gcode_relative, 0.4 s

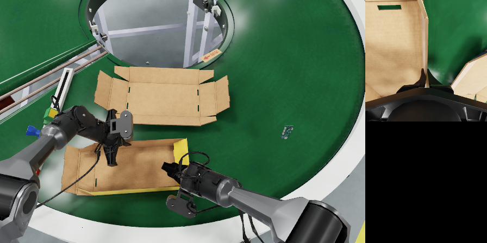R 262 -65 34, 32 0 -95, -39 -91 -13, 71. L 369 119 40, 13 -47 -87, 99 6 11, 2. Camera -2 2 850, 48 -6 -88, -2 -100 5

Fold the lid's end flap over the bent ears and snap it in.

T1 G91 G1 X11.2 Y4.2 Z3.3 A-5.3 B-2.4 C13.6 S57.8
T2 G91 G1 X0.0 Y0.0 Z0.0 A0.0 B0.0 C0.0 S0.0
